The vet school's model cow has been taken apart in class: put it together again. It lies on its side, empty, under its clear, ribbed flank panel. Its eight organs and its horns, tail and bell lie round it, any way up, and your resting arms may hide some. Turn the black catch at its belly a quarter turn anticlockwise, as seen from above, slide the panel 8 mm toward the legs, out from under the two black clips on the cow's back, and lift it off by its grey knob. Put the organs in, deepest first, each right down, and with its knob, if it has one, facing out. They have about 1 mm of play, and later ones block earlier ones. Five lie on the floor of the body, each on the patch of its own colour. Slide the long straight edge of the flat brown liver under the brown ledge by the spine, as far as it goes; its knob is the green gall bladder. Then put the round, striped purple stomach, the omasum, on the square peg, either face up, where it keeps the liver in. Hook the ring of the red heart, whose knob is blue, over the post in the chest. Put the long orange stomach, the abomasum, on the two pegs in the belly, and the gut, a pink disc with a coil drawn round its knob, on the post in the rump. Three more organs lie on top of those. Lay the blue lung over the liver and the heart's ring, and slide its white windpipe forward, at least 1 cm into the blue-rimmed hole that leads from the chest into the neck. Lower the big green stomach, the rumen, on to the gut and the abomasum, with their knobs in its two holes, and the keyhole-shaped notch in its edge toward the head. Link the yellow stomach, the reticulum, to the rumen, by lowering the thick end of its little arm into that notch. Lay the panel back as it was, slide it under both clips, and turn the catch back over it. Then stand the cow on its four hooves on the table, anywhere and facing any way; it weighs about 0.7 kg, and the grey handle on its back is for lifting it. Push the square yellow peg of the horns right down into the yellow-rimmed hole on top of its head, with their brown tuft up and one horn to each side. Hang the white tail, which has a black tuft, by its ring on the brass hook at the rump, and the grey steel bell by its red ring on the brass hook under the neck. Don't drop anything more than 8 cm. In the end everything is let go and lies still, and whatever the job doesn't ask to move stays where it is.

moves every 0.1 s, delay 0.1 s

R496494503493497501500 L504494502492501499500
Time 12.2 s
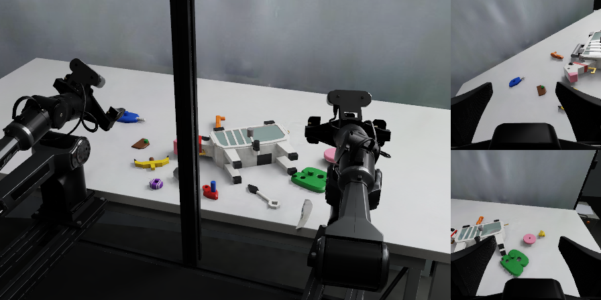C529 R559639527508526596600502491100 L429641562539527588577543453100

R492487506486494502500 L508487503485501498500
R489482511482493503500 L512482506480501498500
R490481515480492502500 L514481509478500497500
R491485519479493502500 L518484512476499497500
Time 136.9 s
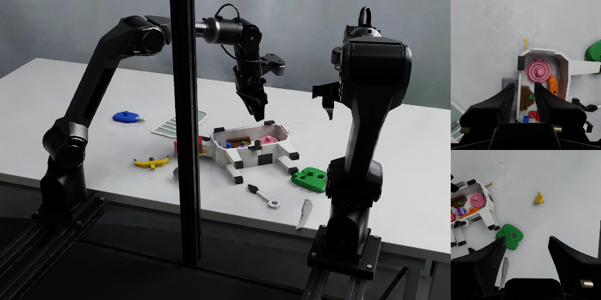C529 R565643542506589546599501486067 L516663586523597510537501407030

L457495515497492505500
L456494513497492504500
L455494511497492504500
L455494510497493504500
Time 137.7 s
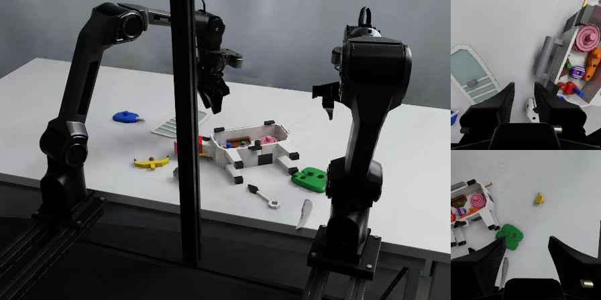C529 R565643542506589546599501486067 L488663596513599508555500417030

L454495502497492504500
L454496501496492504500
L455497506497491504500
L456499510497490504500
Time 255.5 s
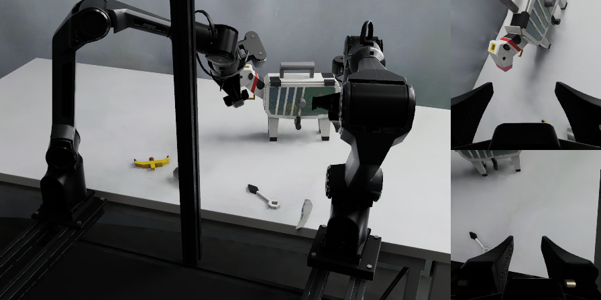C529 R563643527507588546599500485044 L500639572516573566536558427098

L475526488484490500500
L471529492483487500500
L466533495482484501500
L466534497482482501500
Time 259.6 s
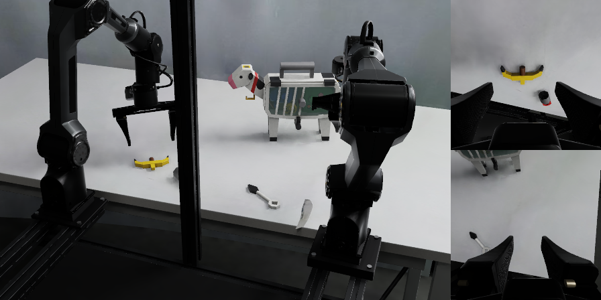C529 R563643527507588546599500485044 L452672567509596473598496521098

L499518504496501502500
L501516506498501501500
L503513508
L503513509501500499500
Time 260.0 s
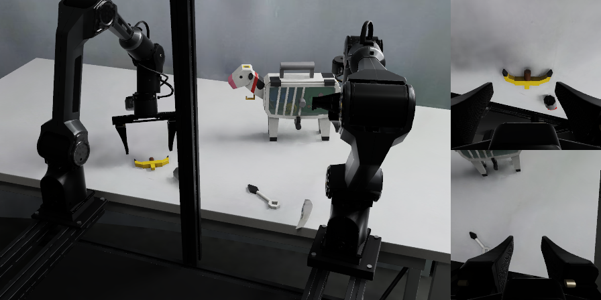C529 R563643527507588546599500485044 L451678565505594465598502520098

L504512510
L505509511504500499500
L506509510505500498500
L506509509505500498500
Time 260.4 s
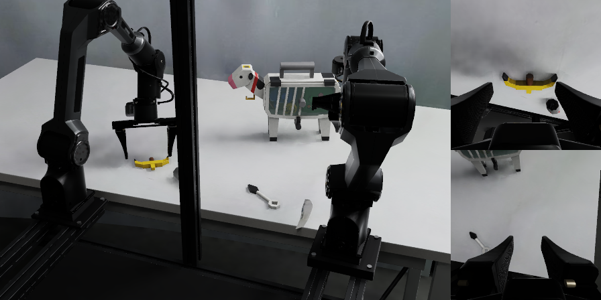C529 R563643527507588546599500485044 L450681564504592462598504520098

L506510508505500498500
L505510506505500498500
L504508506504500498500
L504506506504500499500
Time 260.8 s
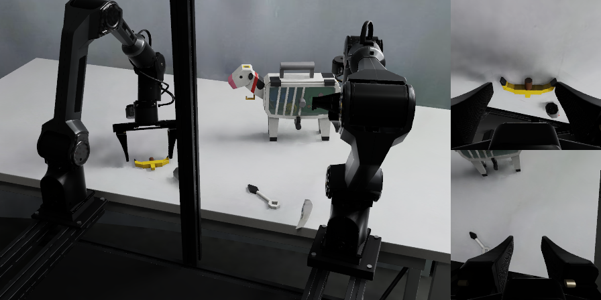C529 R563643527507588546599500485044 L451683565505593463598503520098

L504504507504500499500
L504504507504500499500
L504504507504501498500
L504504507504501498500
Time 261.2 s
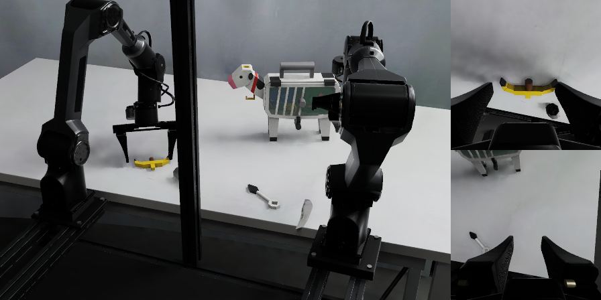C529 R563643527507588546599500485044 L451683565505593463598503521098

L504503506504501499500
L503501503
L502500502
hold
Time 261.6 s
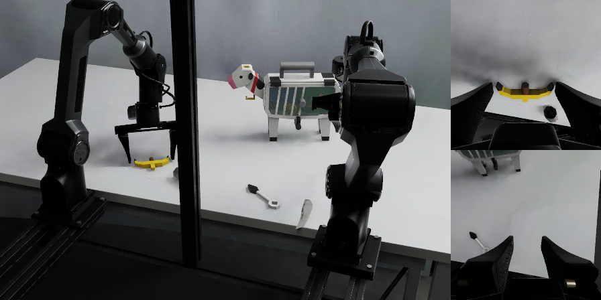C529 R563643527507588546599500485044 L452684566506594466598501520098

hold
hold
L500500501500500500460
L500500501500500500460
L500500501500500500460
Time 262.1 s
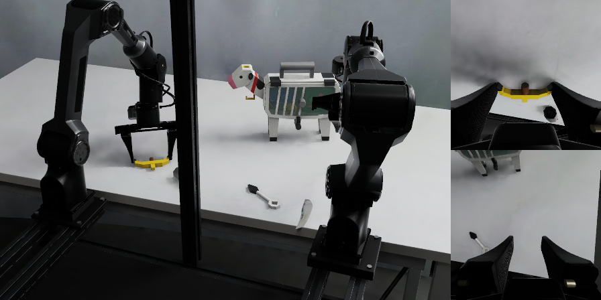C529 R563643527507588546599500485044 L452684566506594466598501520085

L500500501500500500460
L500500501500500500460
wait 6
L505489502502502497490
L510478504503504493490
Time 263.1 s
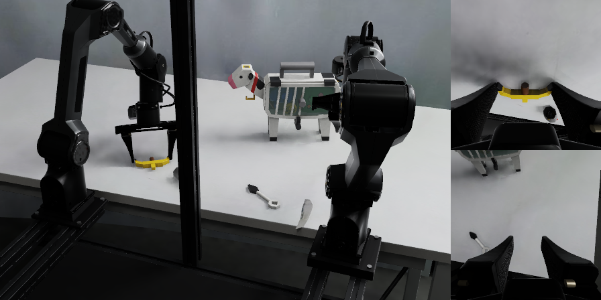C529 R563643527507588546599500485044 L452684567506594466598501520085

L520473507506508488490
L528472509507511484490
L532473509508513482490
L533473508509514481490
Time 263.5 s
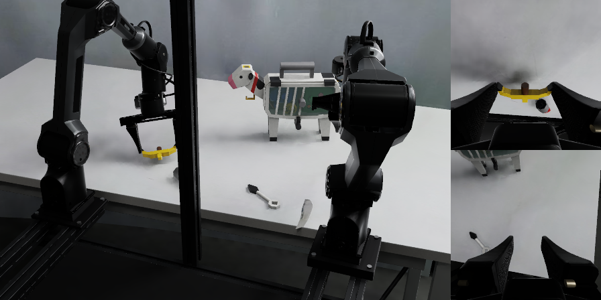C529 R563643527507588546599500485044 L458677570514595472599488511085

L533472508510514481490
L534471508511514481490
L534469509512514481490
L533468509513514481490
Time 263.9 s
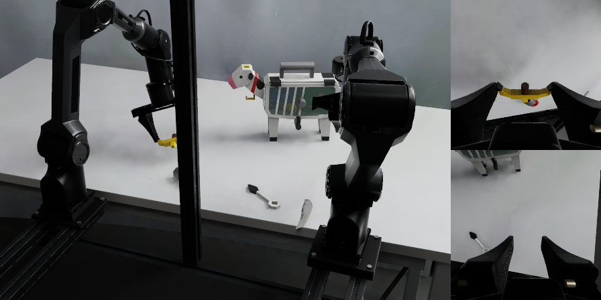C529 R563643527507588546599500485044 L467670573529593478595469493085

L533466508513513481490
L532465508514513481490
L531463506514513482490
L531462506515514482490
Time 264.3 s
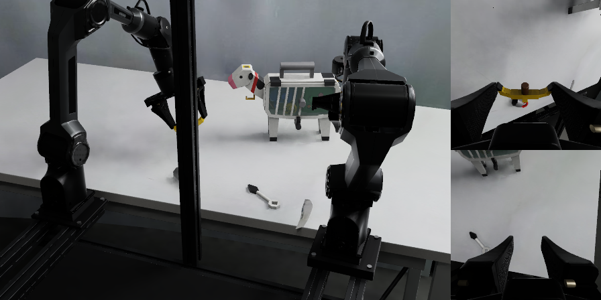C529 R563643527507588546599500485044 L476661575543589484585454474085

L530460505515514482490
L529459504516513482490
L528457502516513482490
L527456501517513482490
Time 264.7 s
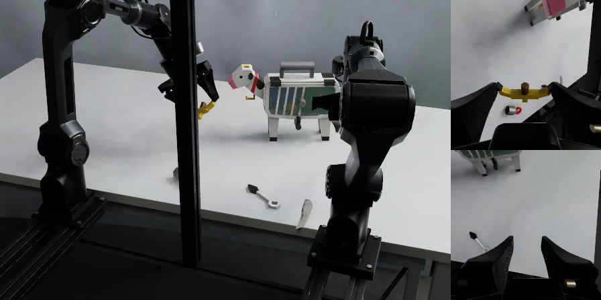C529 R563643527507588546599500485044 L485650577556582489570446454085

L526455500517513483490
L525455500517512483490
L524458501517512483490
L523461502517513483490
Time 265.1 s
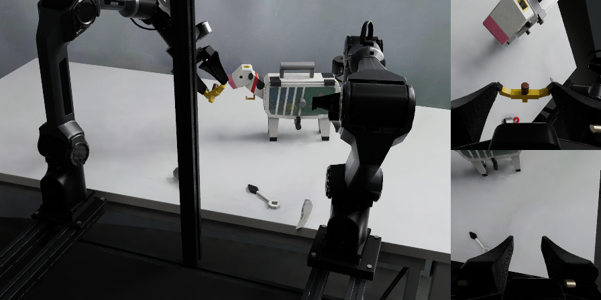C529 R563643527507588546599500485044 L492638577567574493553445435085

L523465505518513484490
L523467507518513484490
L522471511518512484490
L521475514518511484490
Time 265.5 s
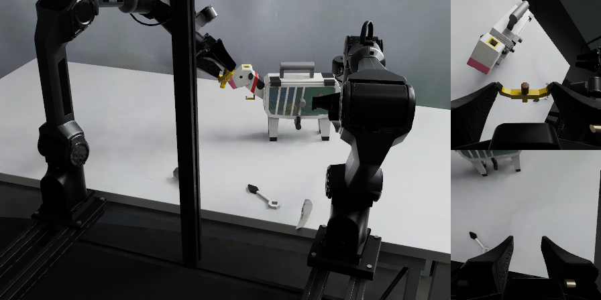C529 R563643527507588546599500485044 L499629579577563494533452419085

L519480519519510485490
L518483522519509485490
L516484526520508486490
L515484527521507486490
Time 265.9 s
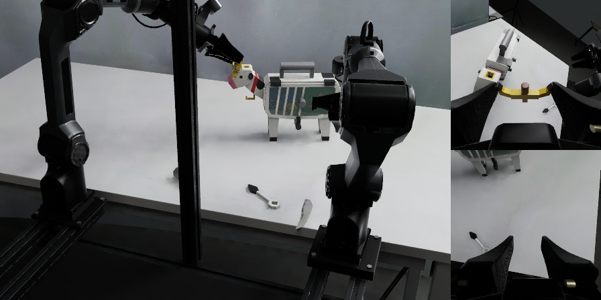C529 R563643527507588546599500485044 L505625584585552494515466407085

L510487519515504490490
L508488518513502491490
L507488517512501492490
L506489518513501492490
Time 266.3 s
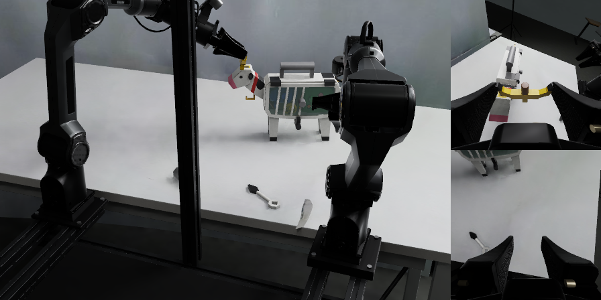C529 R563643527507588546599500485044 L508623590590544497505482402085

L504490515510500493490
L503494513508500494490
L503496511506499495490
L502499510506499496490
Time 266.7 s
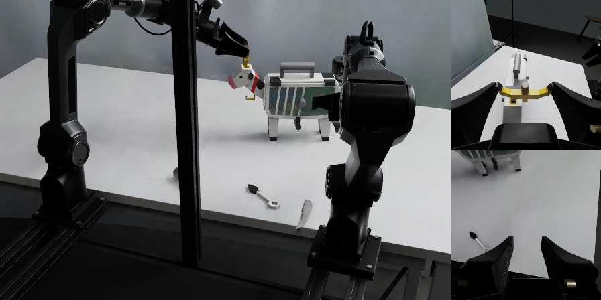C529 R563643527507588546599500485044 L510622594592539499502493400085

L502500509505499496490
L501502509505499496490
L501503507503499497490
L500502505
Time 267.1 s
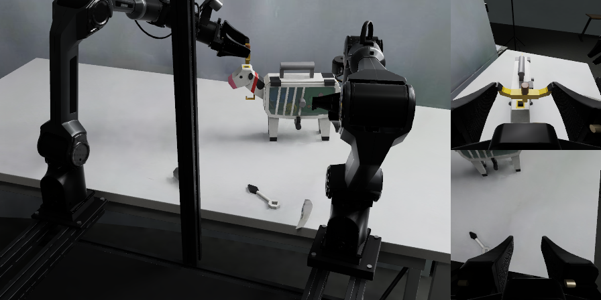C529 R563643527507588546599500485044 L511622597593536501501500400085

L499500503
L499499501
L499498501
L499498501
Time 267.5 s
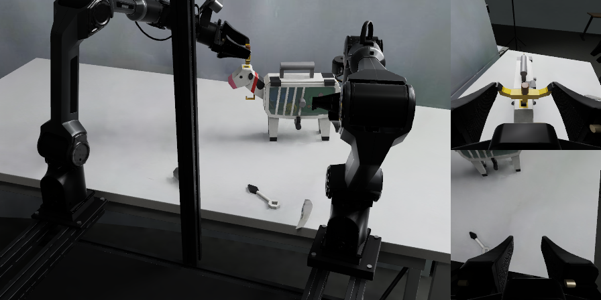C529 R563643527507588546599500485044 L511623598593536502502501400085

hold
hold
hold
hold
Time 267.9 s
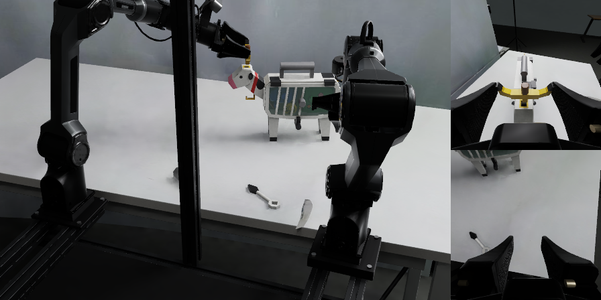C529 R563643527507588546599500485044 L511623598594535503503500400085

hold
L499502500
L499505501
L499505501
L499503501
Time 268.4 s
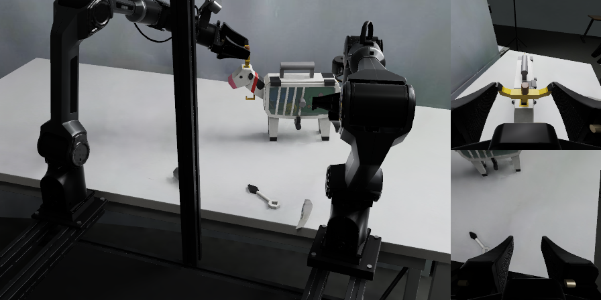C529 R563643527507588546599500485044 L510624598594535503503500400085

L500502501
hold
hold
hold
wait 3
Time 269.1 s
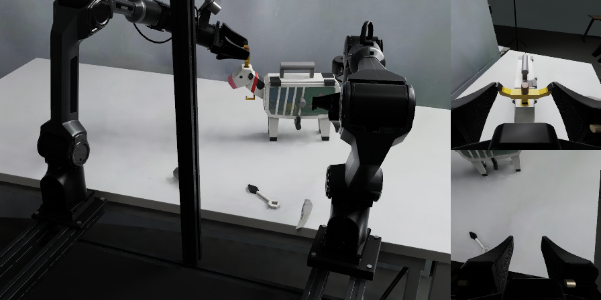C529 R563643527507588546599500485044 L510624598594535503503500400085

hold
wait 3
L500501499
L501503499
L501507499
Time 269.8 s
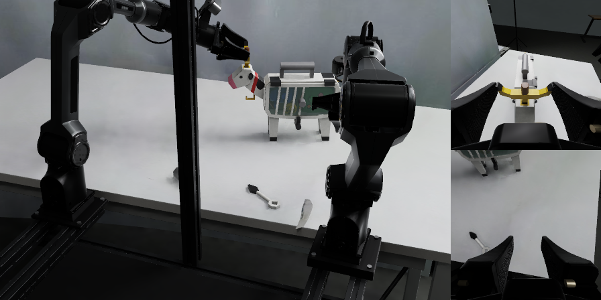C529 R563643527507588546599500485044 L510624599594535503503501400085

L500510499
L500510499
L500510500
L500511500
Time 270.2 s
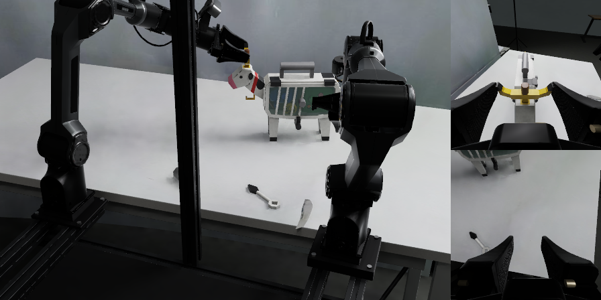C529 R563643527507588546599500485044 L510626599594534503503501400085

L500514500
L500514500
L500513500
L500511500
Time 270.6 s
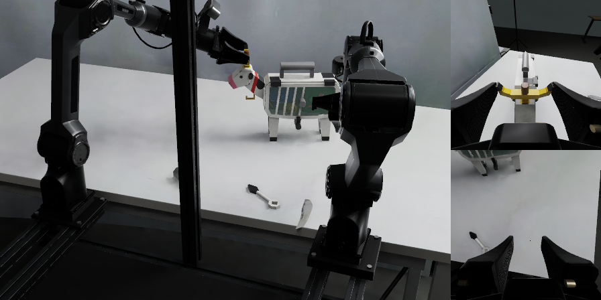C529 R563643527507588546599500485044 L510628599594534503503501400085

L500505499
L500503499
L500503499
L500502499
